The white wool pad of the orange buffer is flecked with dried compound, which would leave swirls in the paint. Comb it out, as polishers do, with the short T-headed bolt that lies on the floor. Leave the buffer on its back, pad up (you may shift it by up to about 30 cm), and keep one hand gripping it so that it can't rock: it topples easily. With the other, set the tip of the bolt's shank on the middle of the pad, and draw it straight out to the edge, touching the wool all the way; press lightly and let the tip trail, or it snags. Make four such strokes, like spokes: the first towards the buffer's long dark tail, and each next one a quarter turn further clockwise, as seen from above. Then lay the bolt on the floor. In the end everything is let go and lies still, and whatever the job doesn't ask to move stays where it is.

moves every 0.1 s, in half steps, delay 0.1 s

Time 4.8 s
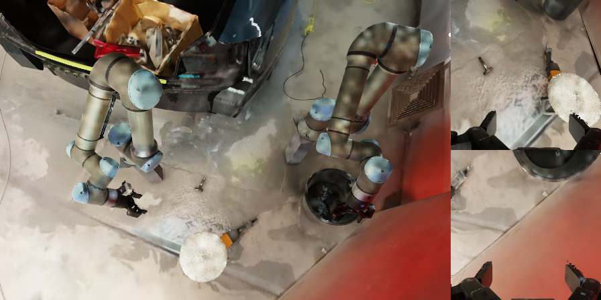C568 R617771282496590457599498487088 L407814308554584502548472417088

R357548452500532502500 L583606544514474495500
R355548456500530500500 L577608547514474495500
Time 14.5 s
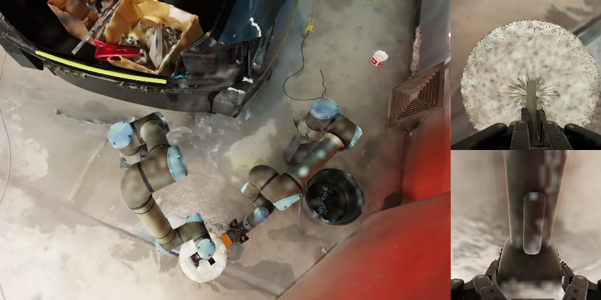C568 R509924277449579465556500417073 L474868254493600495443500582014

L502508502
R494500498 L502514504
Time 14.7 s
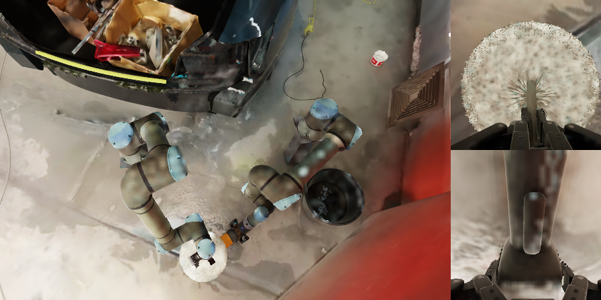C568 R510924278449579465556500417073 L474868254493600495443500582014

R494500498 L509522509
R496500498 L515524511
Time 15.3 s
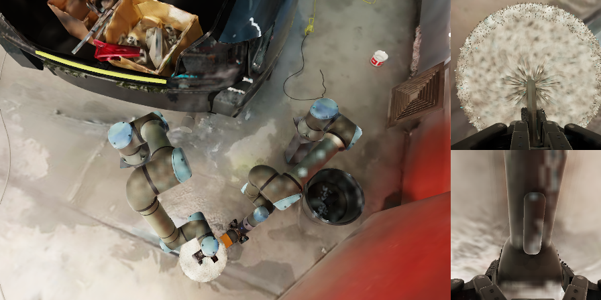C568 R509924278449579466556500417073 L479874257493600495443500582014

L534510526509500487490
L538510529511500487490
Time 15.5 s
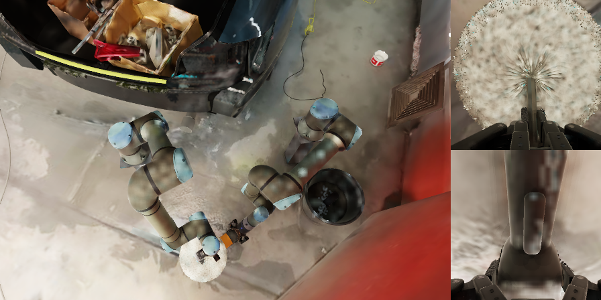C568 R509924278449579466556500417073 L481875259496600497443500582014

L544510531511502485490
L544510533513500483490
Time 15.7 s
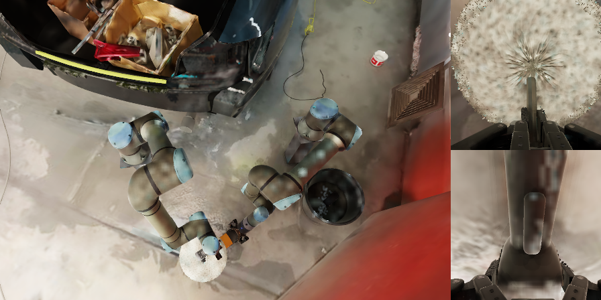C568 R509924278449579466556500417073 L485876261501600500444500583014

L546510535513500481490
L546510533511500481490
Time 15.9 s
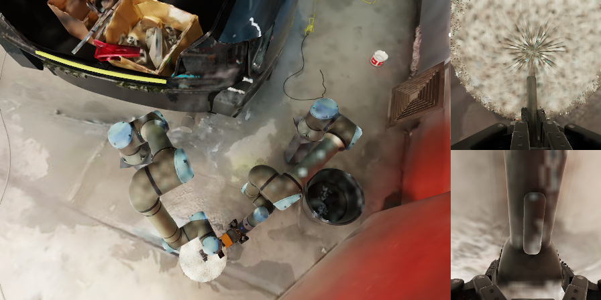C568 R509924278449579466556500417073 L489876264506600504444500583014

L544512531511500483490
L544510531511500485490
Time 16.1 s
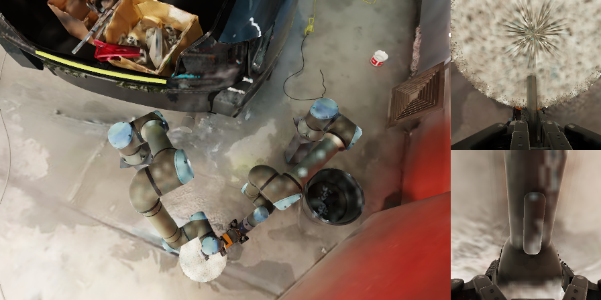C568 R509924278449579466556500417073 L493877267512599508444500583014

L538510529511500487490
L534508526509500487490
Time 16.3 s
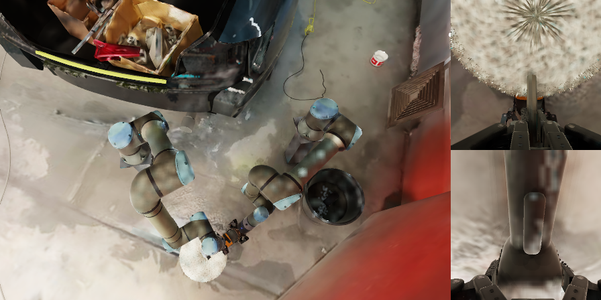C568 R509924278449579466556500417073 L497878269517598511444500583014

L527510520509500489490
L523512518507500490490
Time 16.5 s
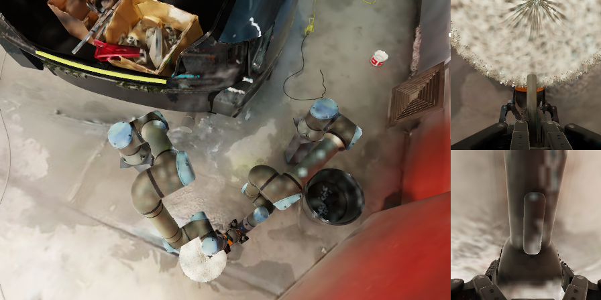C568 R509924278449579466556500417073 L500878272521597514444500583014

L515512513506500494490
L513510511504500494490
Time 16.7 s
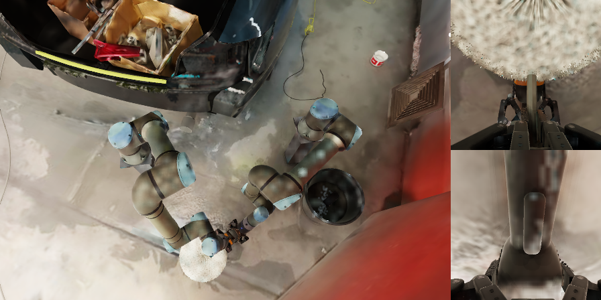C568 R509924278449579466556500417073 L502879273524596516444500583014

L508494507502504496490
L504480504498510498490
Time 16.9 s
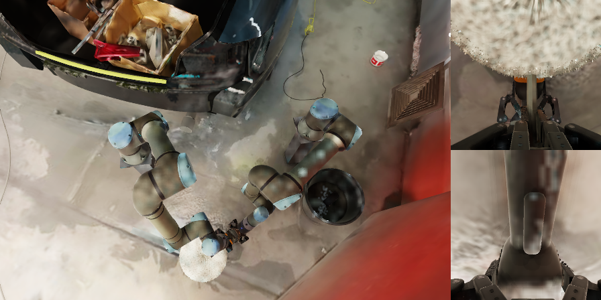C568 R509924278449579466556500417073 L503880274525595517444500583014

L485464489492536499490
L474456476488558499490
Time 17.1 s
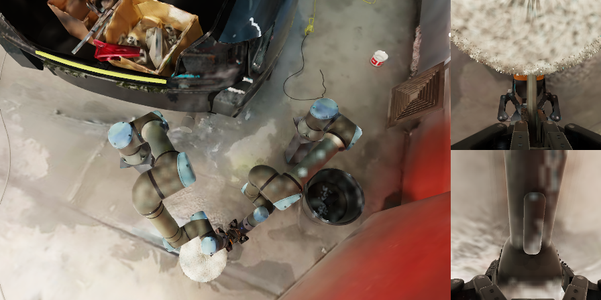C568 R509924278449579466556500417073 L503878274527595516448501585014

L453460461484584497490
L445466452482594497490
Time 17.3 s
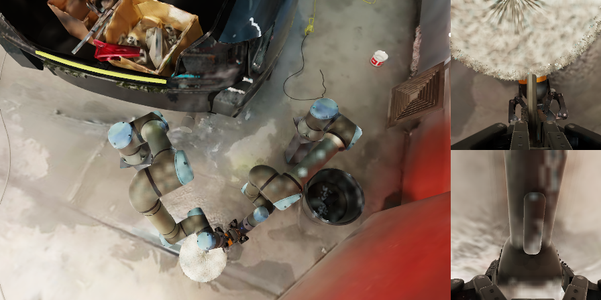C568 R509924278449579466556500417073 L500874272529595506466505594014

L434476445482600497490
L434478445484600499490
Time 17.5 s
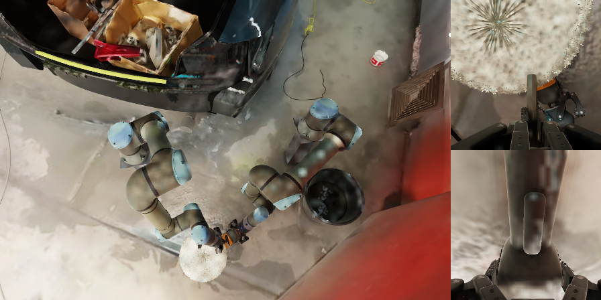C568 R509924278449579466556500417073 L495872267530595491496510599014

L428484445486602497490
L426488445486602497490
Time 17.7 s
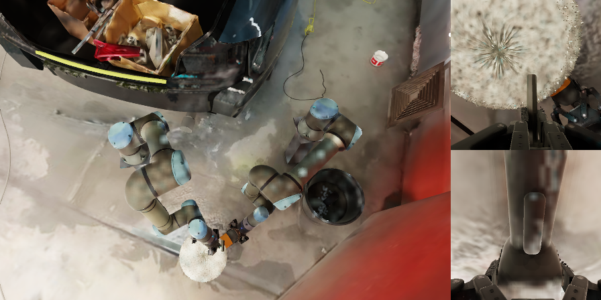C568 R509924278449579466556500417073 L489870262525594478527515595014

L431494453490592497490
L439496458492582497490
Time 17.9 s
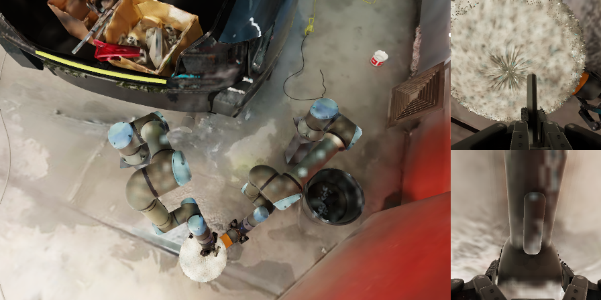C568 R509924278449579466556500417073 L482869257517593467556519581014

L460500473494556498490
L473502482496538498490
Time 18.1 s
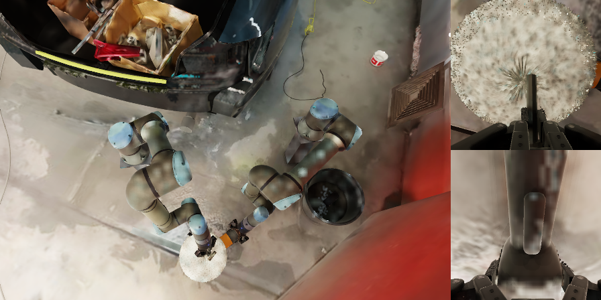C568 R509924278449579466556500417073 L477868253509592461574520564014

L490502493498516500490
L496500498500506500490
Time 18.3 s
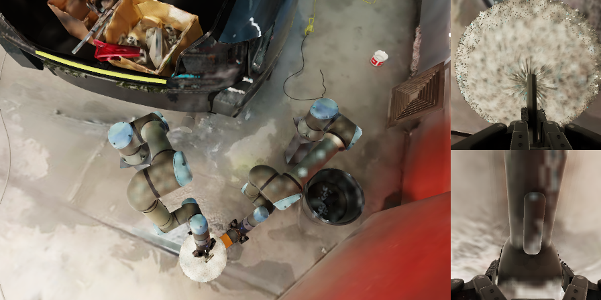C568 R509924278449579466556500417073 L474868252506591459580520556014

hold
hold
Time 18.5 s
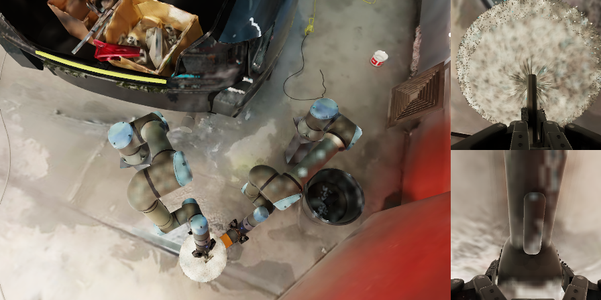C568 R509924278449579466556500417073 L474868251505591459581520555014

hold
hold
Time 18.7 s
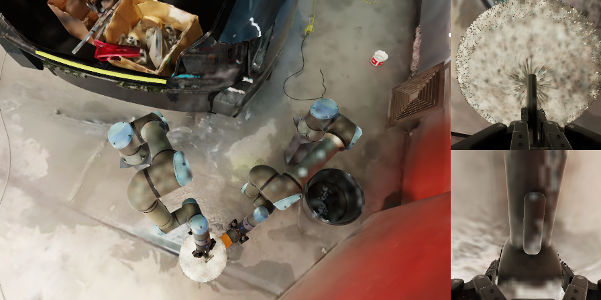C568 R509924278449579466556500417073 L474868251505591459581520555014

L500508496504502502490
L501516492506502504490
L505520482506502502490
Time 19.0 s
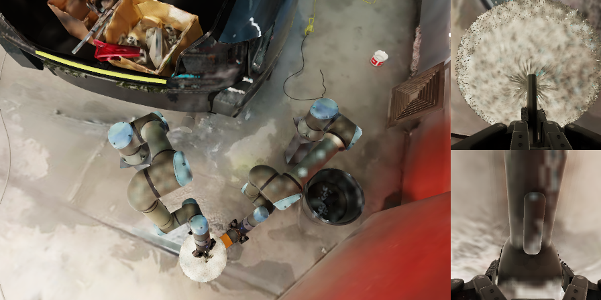C568 R509924278449579466556500417073 L474869251504592460581520555014

L509520481
L514518475
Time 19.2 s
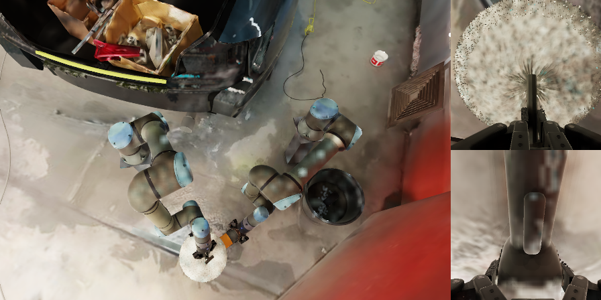C568 R509924278449579466556500417073 L475871250503592462581520555014

L516516473
L520512469
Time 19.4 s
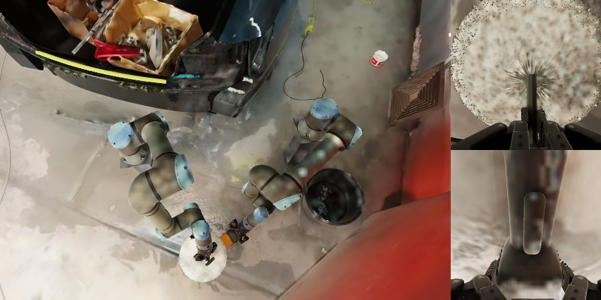C568 R509924278449579466556500417073 L476872247503593462581520555014

L522508465
L527506460
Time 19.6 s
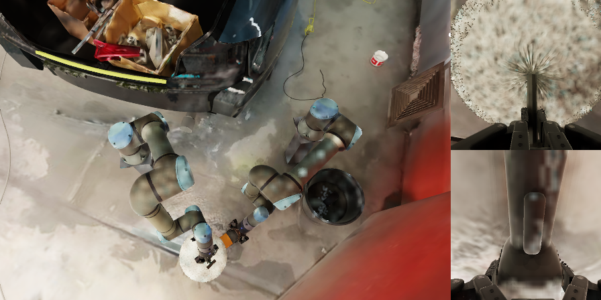C568 R509924278449579466556500417073 L478873244504593462581519555014

L529504458
L533504452
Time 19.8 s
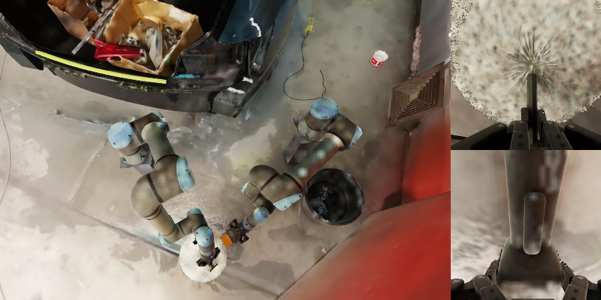C568 R509924278449579466556500417073 L480873240504593462581519555014

L535504450
L538506448
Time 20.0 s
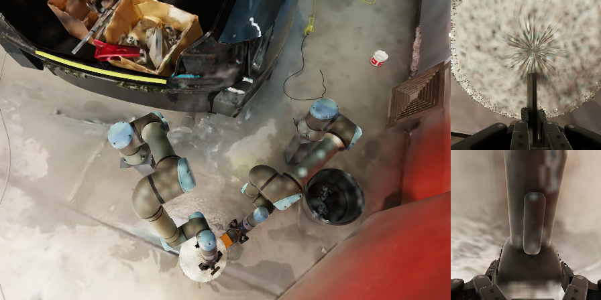C568 R509924278449579466556500417073 L483874236504593462581519555014

L538506448
L535506450
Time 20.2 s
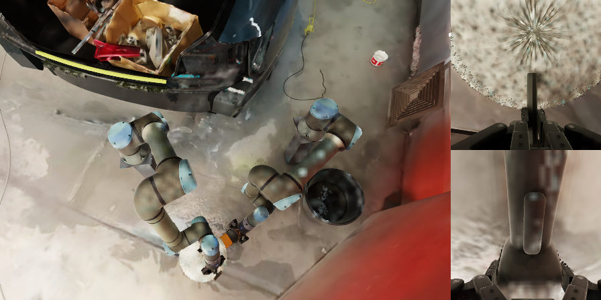C568 R509924278449579466556500417073 L486874231504593462581519555014

L533504452
L531504460
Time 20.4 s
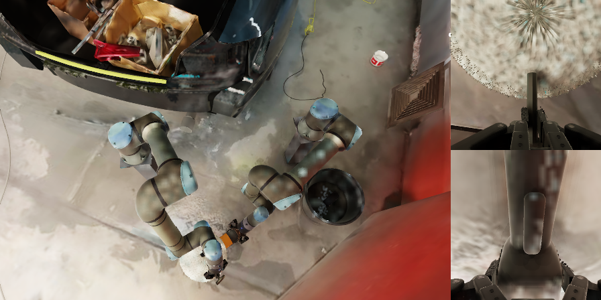C568 R509924278449579466556500417073 L489874226504593462581519555014

L527504462
L522508469
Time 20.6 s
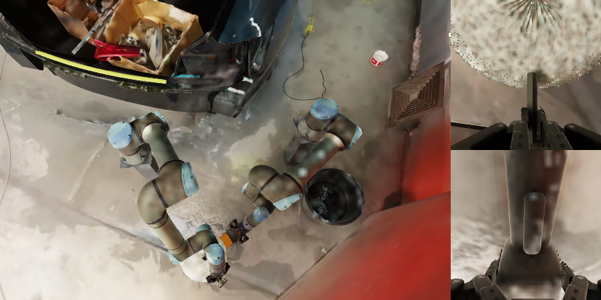C568 R509924278449579466556500417073 L492874223504593462581519555014

L518510473
L513510481
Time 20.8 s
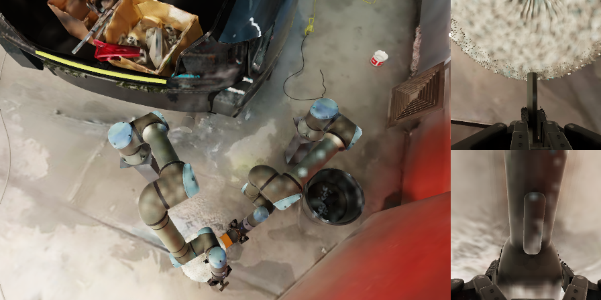C568 R509924278449579466556500417073 L494875220504593462581519555014

L513508483
L509496491502504502490
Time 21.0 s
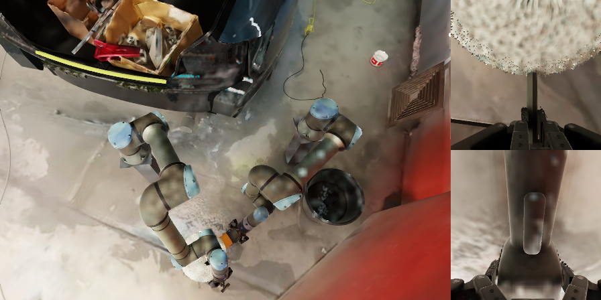C568 R509924278449579466556500417073 L495876218504593462581519555014

L508486495502508502490
L498474506504530502490
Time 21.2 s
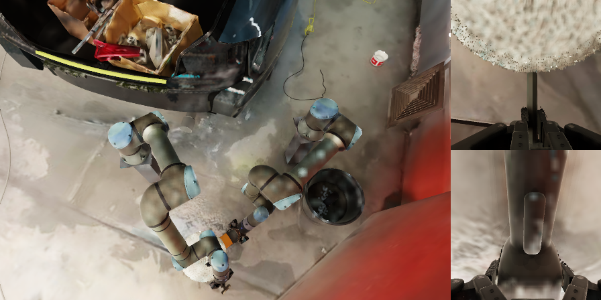C568 R509924278449579466556500417073 L496876217502593463582520554014

L489466511502548500490
L470470528502572498490
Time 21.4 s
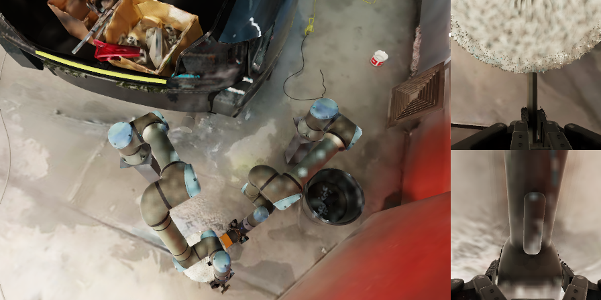C568 R509924278449579466556500417073 L495874218498593464587520546014

L457478537500582496490
L444488550499590492490
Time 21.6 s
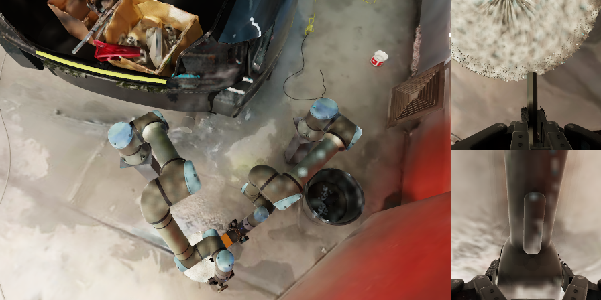C568 R509924278449579466556500417073 L492871220491594466595519525014

L440492556497590490490
L437496566495590488490
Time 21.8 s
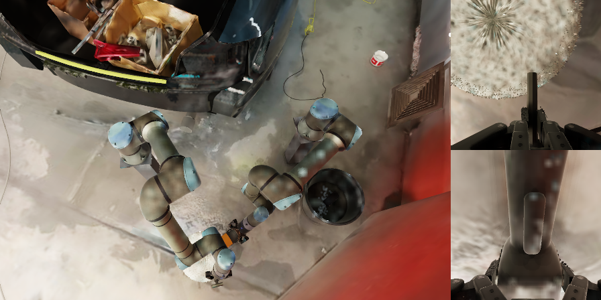C568 R509924278449579466556500417073 L487871225483594469599517497014

L435498570495590488490
L435502574491588487490
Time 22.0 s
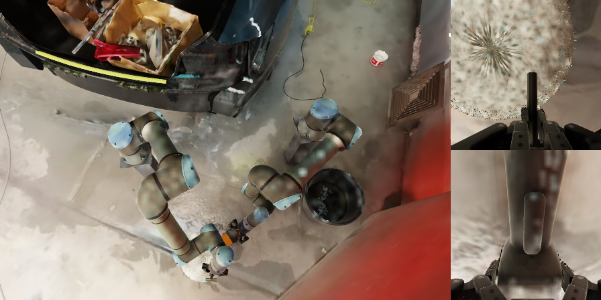C568 R509924278449579466556500417073 L481871231479594474594513469014

L435504578491586487490
L445504568489572489490
